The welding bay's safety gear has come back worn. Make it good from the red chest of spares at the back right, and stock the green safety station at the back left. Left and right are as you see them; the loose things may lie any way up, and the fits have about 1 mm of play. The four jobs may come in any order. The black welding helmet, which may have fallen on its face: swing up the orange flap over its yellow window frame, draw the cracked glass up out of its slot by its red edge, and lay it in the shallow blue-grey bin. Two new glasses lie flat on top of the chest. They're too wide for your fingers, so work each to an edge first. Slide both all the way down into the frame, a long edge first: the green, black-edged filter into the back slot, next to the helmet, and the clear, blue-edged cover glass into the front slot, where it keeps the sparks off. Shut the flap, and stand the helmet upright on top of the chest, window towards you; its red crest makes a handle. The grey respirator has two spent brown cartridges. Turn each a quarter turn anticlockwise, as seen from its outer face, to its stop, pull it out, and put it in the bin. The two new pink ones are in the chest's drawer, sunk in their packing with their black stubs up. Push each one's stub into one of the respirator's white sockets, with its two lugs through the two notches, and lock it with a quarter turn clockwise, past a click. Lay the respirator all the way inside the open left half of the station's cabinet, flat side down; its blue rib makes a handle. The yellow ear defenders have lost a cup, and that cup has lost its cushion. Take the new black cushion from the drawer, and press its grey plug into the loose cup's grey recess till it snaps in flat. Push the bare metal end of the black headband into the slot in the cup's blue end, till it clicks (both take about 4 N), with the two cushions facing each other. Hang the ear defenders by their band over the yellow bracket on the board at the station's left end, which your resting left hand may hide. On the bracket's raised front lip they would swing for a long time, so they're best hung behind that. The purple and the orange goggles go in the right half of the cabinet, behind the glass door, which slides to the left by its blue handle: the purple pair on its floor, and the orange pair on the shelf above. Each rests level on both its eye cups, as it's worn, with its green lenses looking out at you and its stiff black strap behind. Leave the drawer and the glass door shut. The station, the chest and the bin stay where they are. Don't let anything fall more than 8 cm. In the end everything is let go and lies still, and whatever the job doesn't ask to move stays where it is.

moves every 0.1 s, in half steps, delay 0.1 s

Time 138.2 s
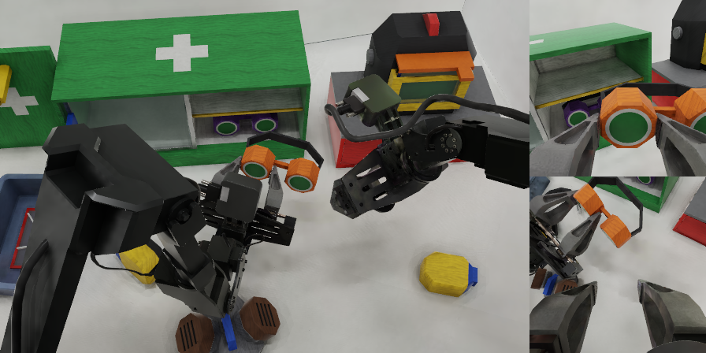C556 R524662350463589526419483444047 L492668372513504599599507486044

R502504502 L448506524509452483490
L473508510505474492490
L494508502502490496490
L504508496
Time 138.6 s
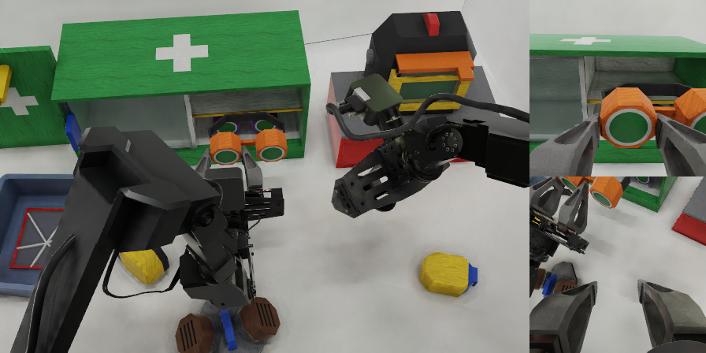C556 R525663350463589526419483444047 L484668376492499600600499508044

L508508497
L508508497
L508508495
L506506496
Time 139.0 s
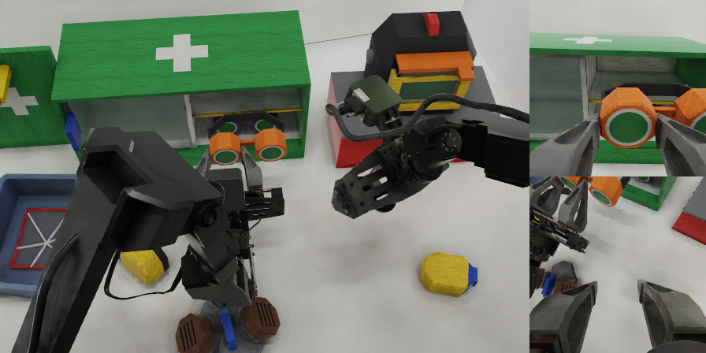C556 R525663350464589526419483444047 L485668376492499600600499508044

L504504498
hold
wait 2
L496502528
L491502558
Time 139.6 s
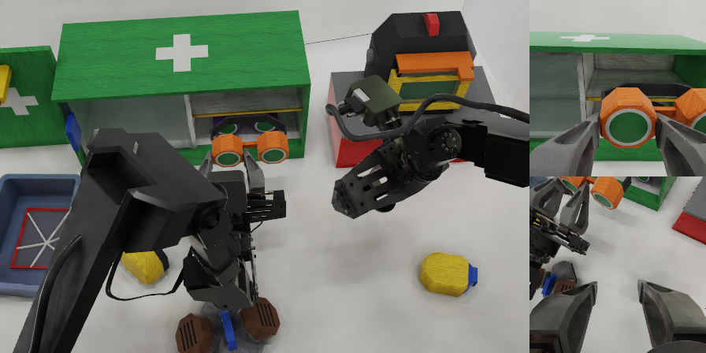C556 R525663350464589526419483444047 L486668376493499600600498507044

L486502581
L481502589
L487502567
L491500563
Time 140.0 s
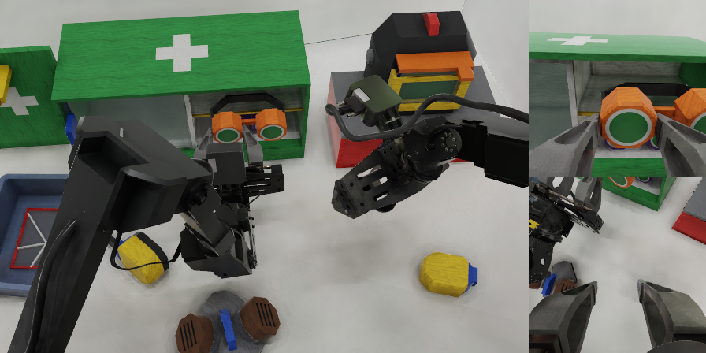C556 R525663350464589526419483444047 L484669389492500600600498508044

L493500564
L490498555
L488498547
L491498543
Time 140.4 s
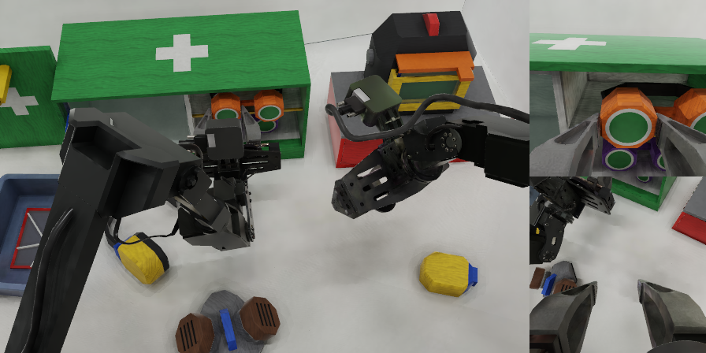C556 R525663350464589526419483444047 L483670398493500600600498507044

L495498540
L493498534
L492496529
L492494519
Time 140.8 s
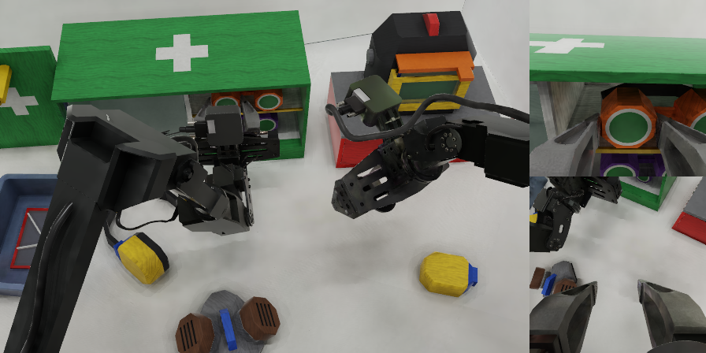C556 R525663350464589526419483444047 L483670403493500600600498507044

L493496517
L495500516
L495502518
L493502517
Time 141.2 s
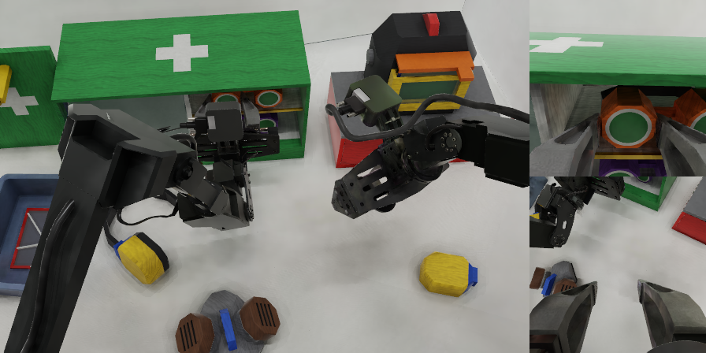C556 R525663350464589526419483444047 L483671405493500600600498507044

L491502517
L493500513
L491498509
L491498507
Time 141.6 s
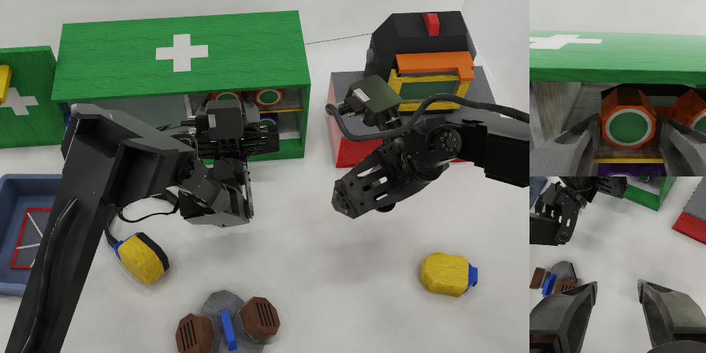C556 R525663350464589526419483444047 L483672406493500600600498507044

L491498507
L491498507
L491498507500498502514
L492498505500498502512
L494496504500498500511
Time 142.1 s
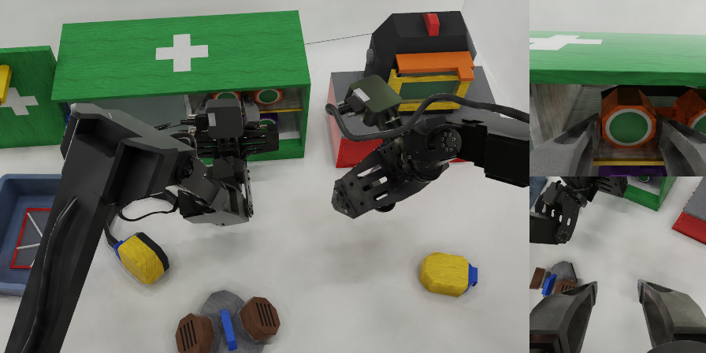C556 R525663350464589526419483445047 L482672407493500600600499507053

hold
L502496500
L504498498
L502496500
hold
L504498500
L504498500
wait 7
R519514518504512502500 L506496472
R536528533508522505500 L510492447500502502500
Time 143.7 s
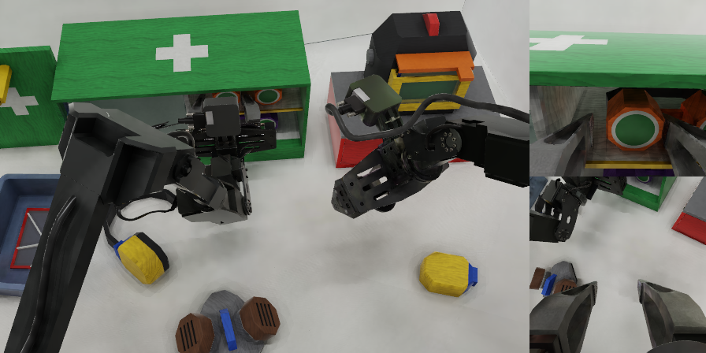C556 R525663351463589528418483445047 L482672407491500600600499509054

R566552555516534503500 L513486413
R585568567520542500500 L511480390
R602582580524546496500 L477466390498506502496
R613588589529550492500 L440452397496510504500
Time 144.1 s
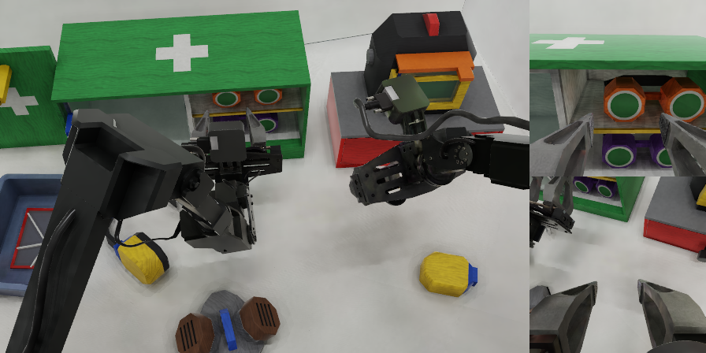C556 R536672365470584546408487464047 L485668390495500600600501505054

R604578576525542490500 L389466429491508507491
R588564559521534492500 L361486451487506509493
R576558552519528489500 L344506466485498507490
R578560554521526488500 L346514468484496503493
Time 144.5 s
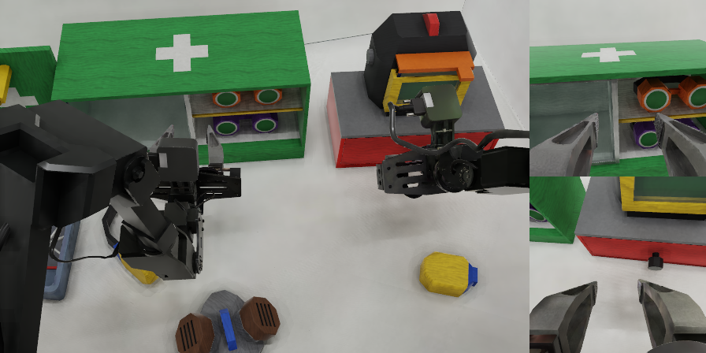C556 R552685379487577563401495485047 L464663381499505600600505501043

R567548545517522487500 L352516468486494499489
R553534538515518489500 L352518468486490497492
R528516520508510495500 L361530477487490493490
R513506507504504498500 L371540484487490491493
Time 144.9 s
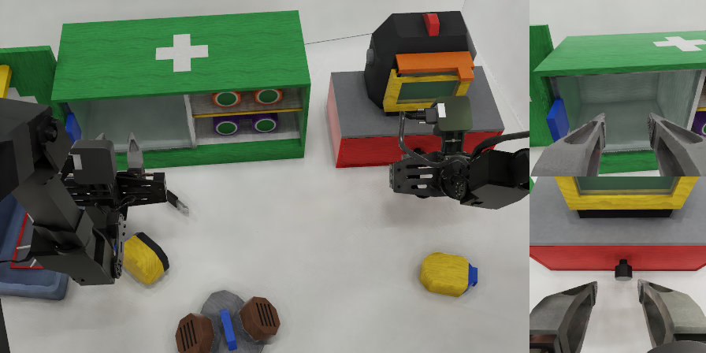C556 R561692387498571570400501496047 L439664379494510599600504505031

R506500500 L404552492489494491493
R506498500 L436560499489496493500
R504496500 L472544502492500495500
R506498498 L488526499494500496500
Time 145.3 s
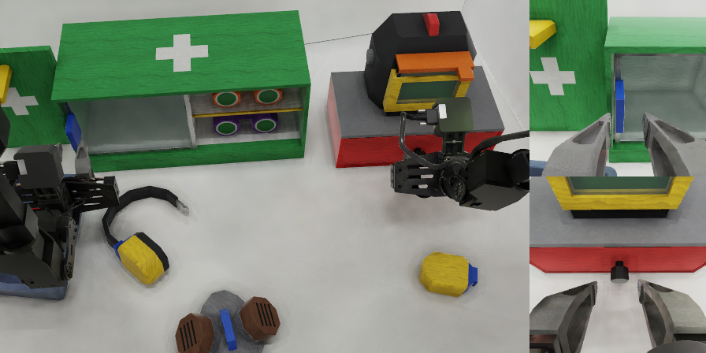C556 R561692387499571570400502496047 L427670379492515599600501508025

L492516495
L493518491494498498500
L493516491
L493514491
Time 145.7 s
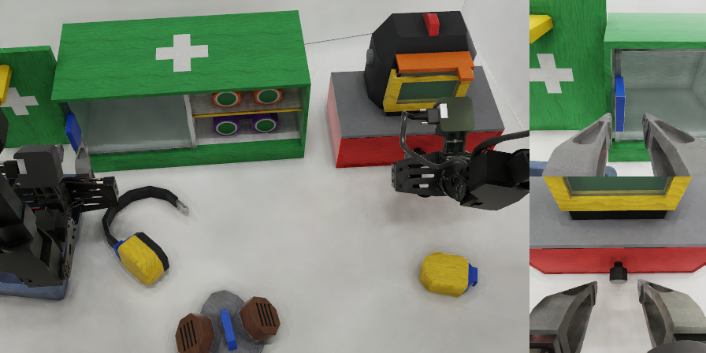C556 R562692387499571570400502497047 L427671379493515599600501507025

L494512494
L496510494
L498506496
L498502498
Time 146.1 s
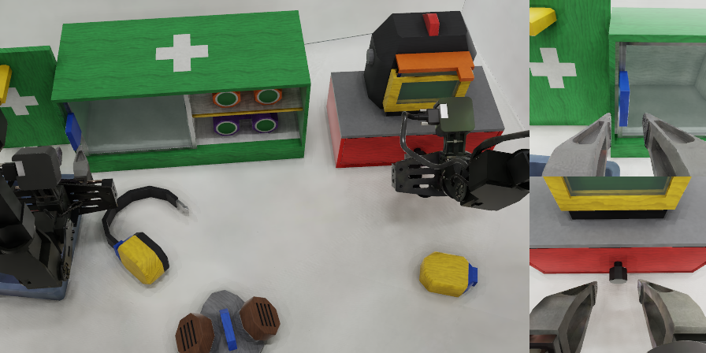C556 R562692387499571570400502497047 L426672379492517598600500508025

L498502498
hold
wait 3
R499512514 L501504518
R500524528 L501508538
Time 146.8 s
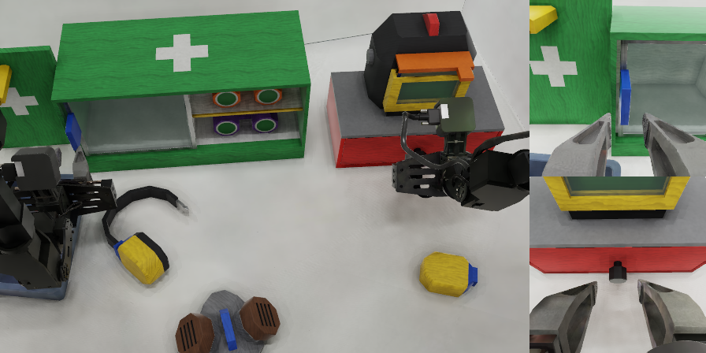C556 R562692387499571570400502497047 L426673379492518598600500508025

R497532534 L498506550
R497532536 L498504554502502498500
R496522526 L503500538
R497512516 L504496522
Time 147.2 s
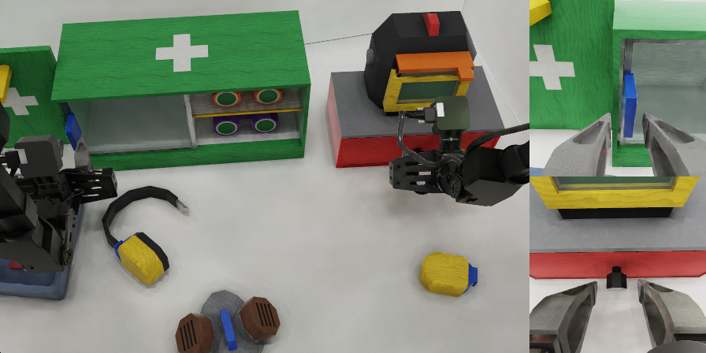C556 R562697392499571570400502497047 L425675386492518598600499508025

R497506510 L533494515
R495504508 L559494515
R498504506 L587494517
R498502506 L593492517
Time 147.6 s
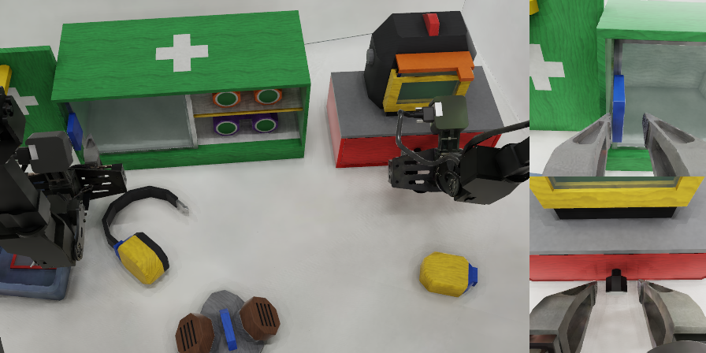C556 R562697392499571570400502497047 L431675387491518598600498510025

R498502502 L579494514
R498502502500498498460 L581494514
R498502500500498498460 L583494515
R498500500500500498467 L575494514
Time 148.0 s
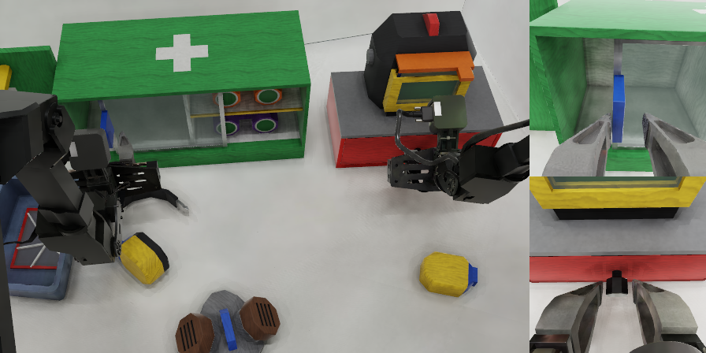C556 R561698393499571570400502496024 L443675388491518598599498510025

R502498500500500500477 L583492515
R500500500500500500477 L585492515
R500498500500500500477 L579492512
L579492512
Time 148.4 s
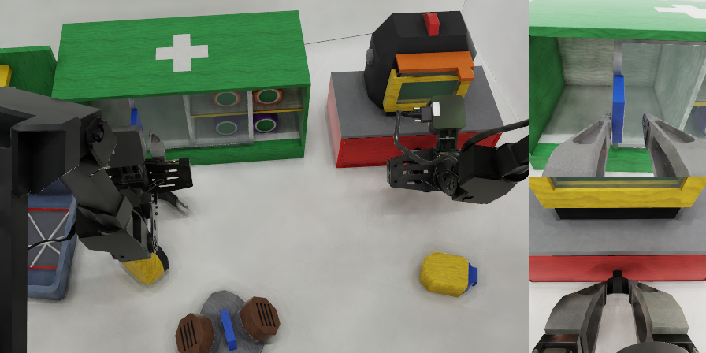C556 R562698393499571570400502496024 L455675389491518598600499509025

L569492511
L565492511
L555492510
L549492510
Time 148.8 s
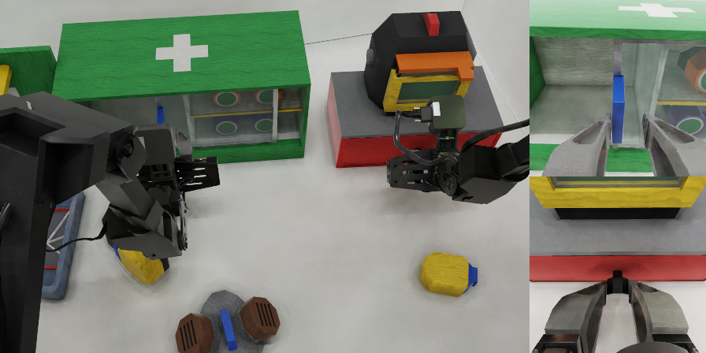C556 R562698393499571570400502496024 L463675390491518598600499509025

L544492507
L542492507
L536492507
L534492507
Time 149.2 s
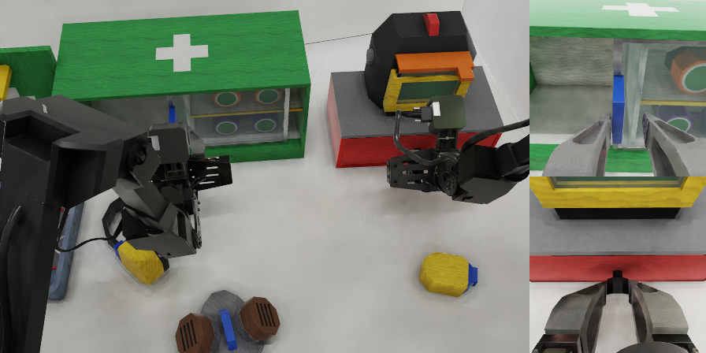C556 R562698393499571570400502496024 L466675390491518598600499510025

L532492506
L538490507
L538490507
L536490507
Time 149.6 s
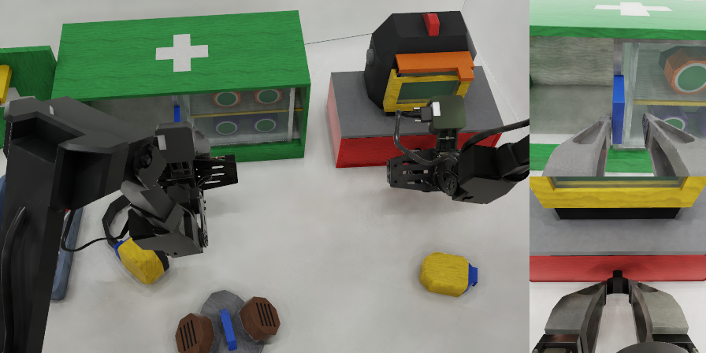C556 R562698393499571570400502496024 L468675391490518598599499510025

L532492505
L528490504
L524490506
L522490506
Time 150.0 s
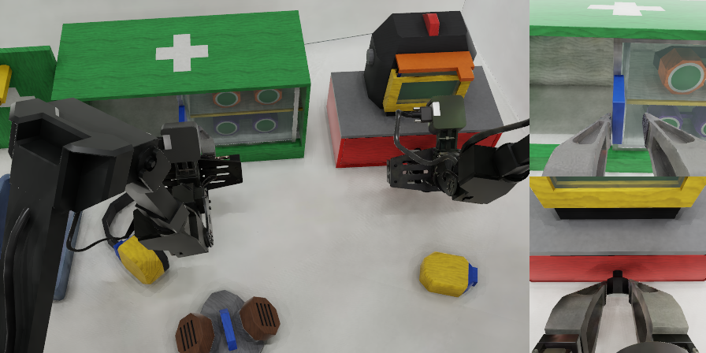C556 R562698393499571570400502496024 L469675391490518598600499510025

L524490506
L522490504
L520490504
L512492503
L506494502
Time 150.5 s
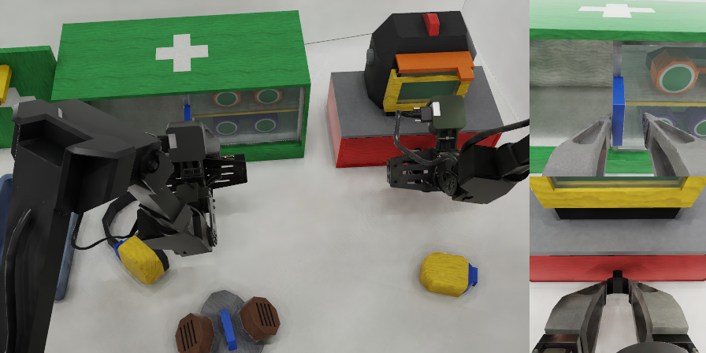C556 R562698393499571570400502496024 L471675391492518598600499508025

L506494502
L506494502
L506494502
L506494502
L506496502
L506496500
L506496500
R502500478 L499492482
R499498456 L491490465
R503498436 L494486449
R504498426 L495490441
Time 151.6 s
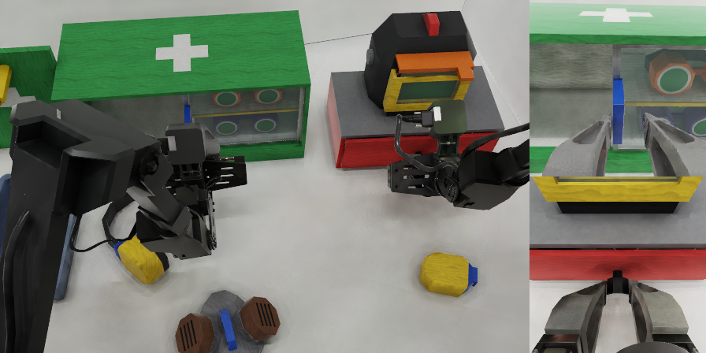C556 R562698388499570571400503496024 L471673388493516598600500507025

R504498422 L493498455
R504498428 L484502475
R502498444 L475506488498494500500
R502500452 L471506492498492500500
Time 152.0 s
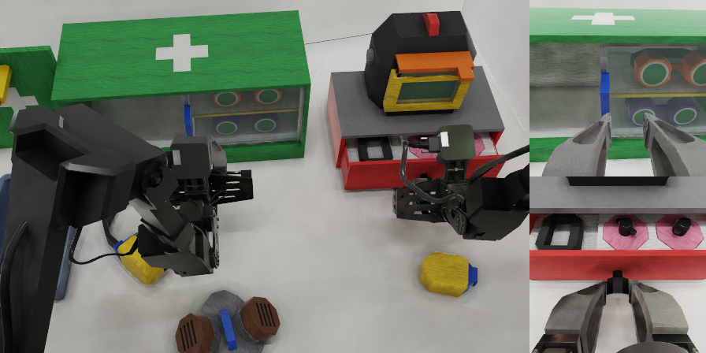C556 R562698378499570571400503496024 L474672383496515599600499504025

R501500456 L470506494498492500500
R501498458 L473508492496492500500
R501500462 L476506494498494500500
R500500472 L484504497
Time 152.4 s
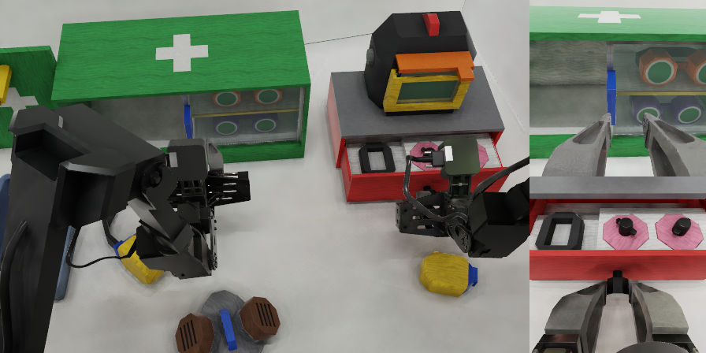C556 R563698373499570571400503496024 L472672382494516598600499506025

R500500474 L490502499
R500498474 L494502500
R500500472
R500500472
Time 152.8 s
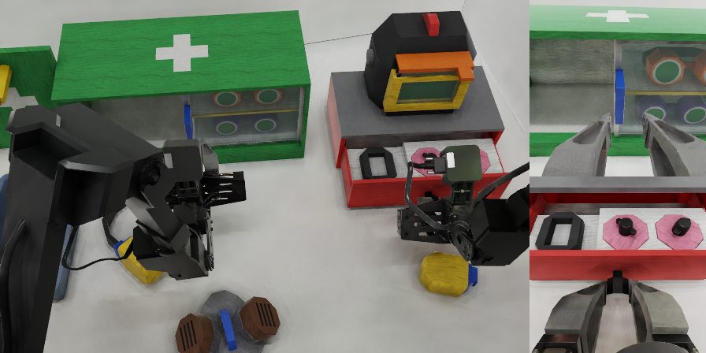C556 R563698371499570571400503496024 L471672382493516598600499507025

R500500472
R500500476
R500500480
R499500484
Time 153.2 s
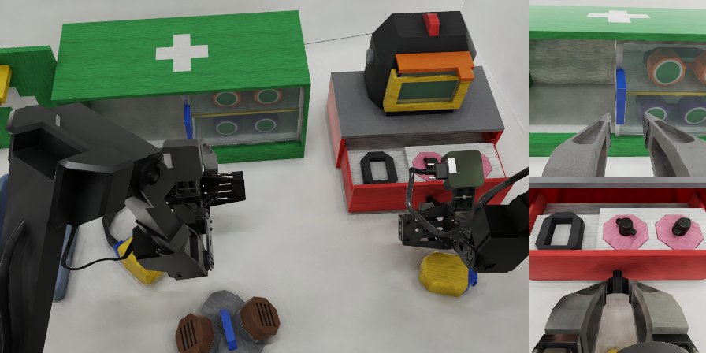C556 R563698369499570571400503496024 L471672382493516598600499507025

R499500486
R499500486
R499500486498500500525
R499500490498500500525
R498500494500498500520
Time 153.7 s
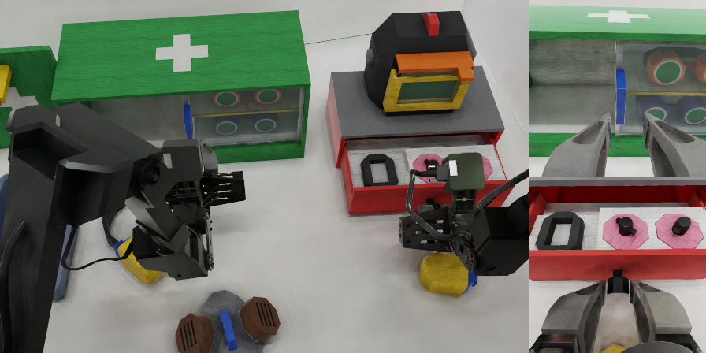C556 R562698367499571571400502496044 L471672382493516598600499507025

R504502496
hold
hold
hold
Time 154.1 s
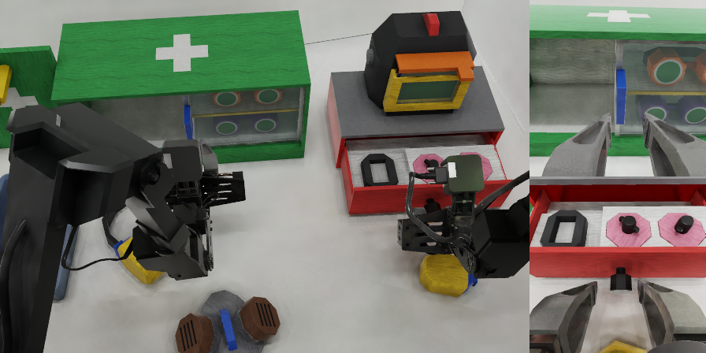C556 R562697367498570571400502496047 L471672382493516598600499508025

hold
hold
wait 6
R499484482 L493502489483502483500
R501468466 L486506477467506465500
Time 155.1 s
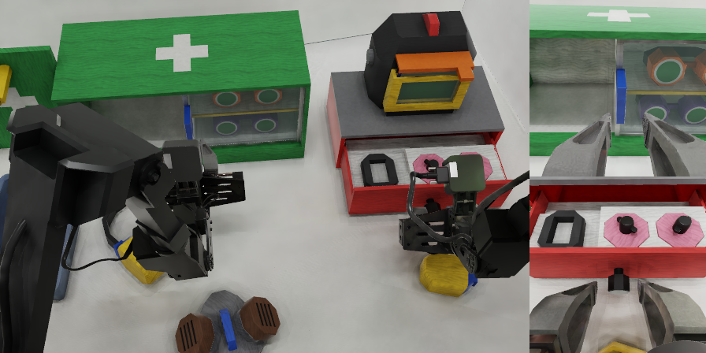C556 R563697366499571571400502497047 L471674381494520598600497507025

R499458462 L477502464452504450509
R495458465 L475502456444502441509
R496474478 L474506446438496443512
R493488489 L474508442436492449508
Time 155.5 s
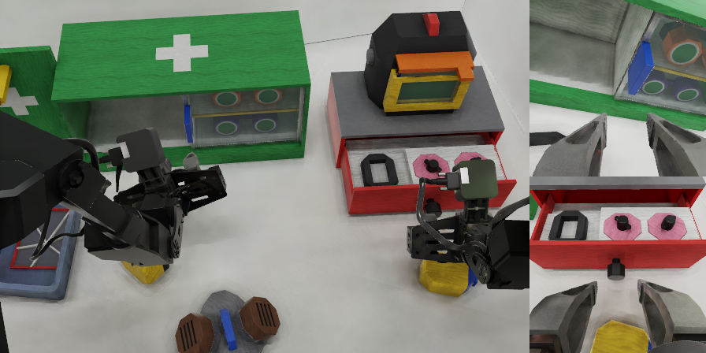C556 R564691360499571571400502496047 L466676374505551586592465515035

R496494498 L474508442435488461511
R494496500 L473508440432486471508
R494496502 L473508440429484478511
R496498500 L472502448431482483507
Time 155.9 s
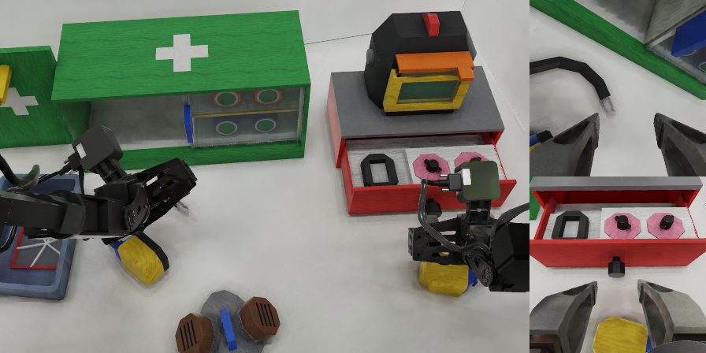C556 R564691360499571571400502497047 L460679362512581558580458542048

R496496502 L474500452429480490510
R496498502 L474500452424478496507
L473512458425482508509
L475532460425486516506
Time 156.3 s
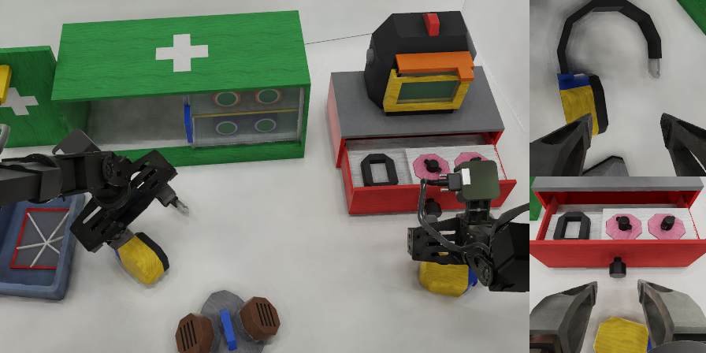C556 R563691360499571571400502496047 L456682351510598516570481569059

L482536475440494517505
L487532485457498517500
L494516498477500510500
L500502506492502505500
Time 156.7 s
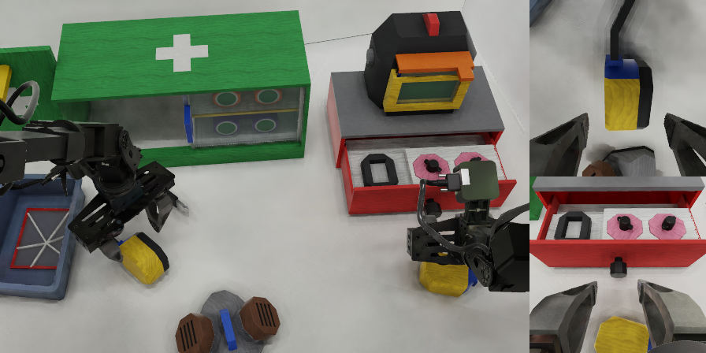C556 R563691360499571571400502496047 L452688346501599486567510574063

L503496510
L505496510
L505494510
L505494510
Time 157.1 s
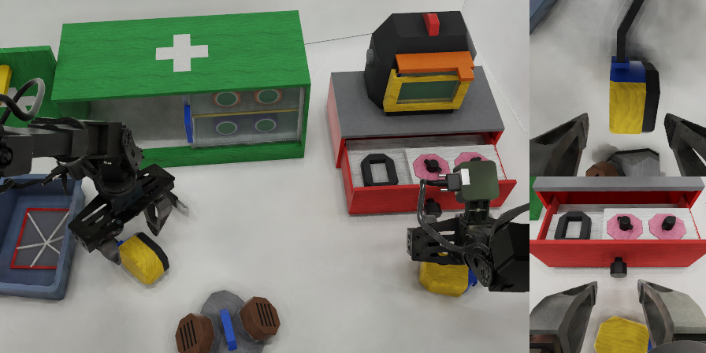C556 R563691360499571571400502496047 L452688346501599485567511574063

L505496508
L504498504
hold
hold
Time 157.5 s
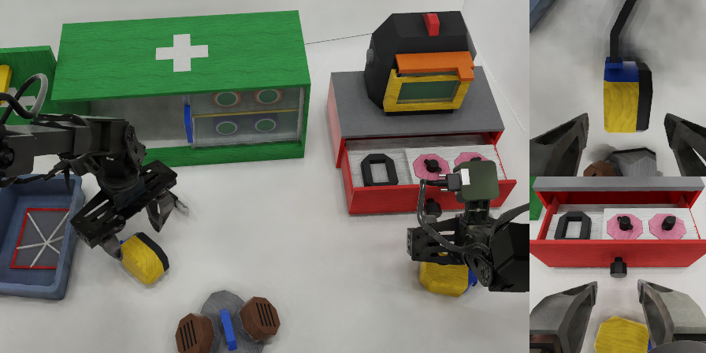C556 R563691360499571571400502496047 L453687347500599486568511573063

hold
L500514498
L500526498
L502532498
L500526494
L501522492
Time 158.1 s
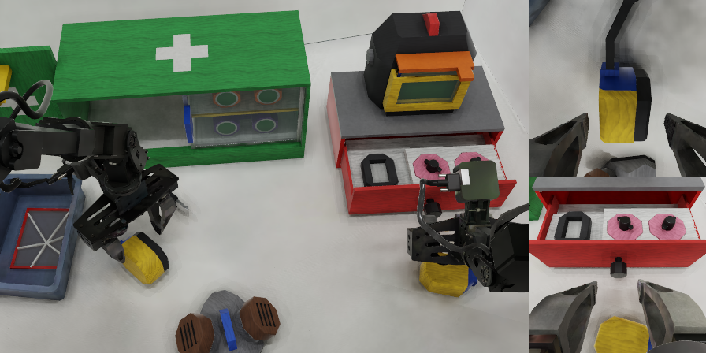C556 R563691360499571571400502496047 L453691348500599486568510573063

L501520488
L499520488
L501520486
L499520486
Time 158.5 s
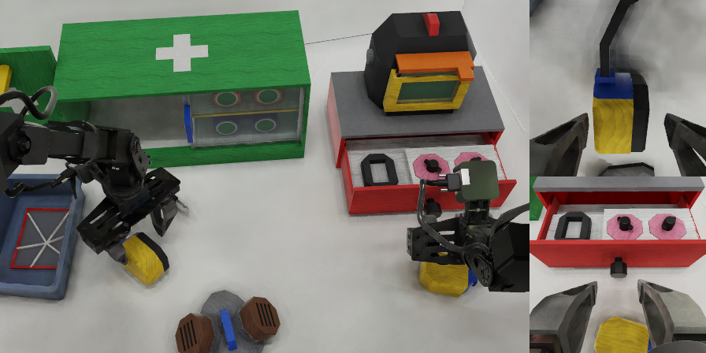C556 R563691360499570571400502496047 L453694348500599487568509573063

L499518486
L499514486
L499510486
L499506486
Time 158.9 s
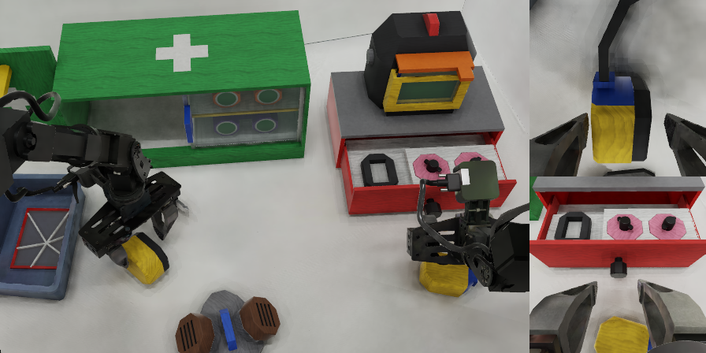C556 R563691360499570571400502496047 L453696348500599487567509573063

L499504488
L499504488
L499504488
L499502492
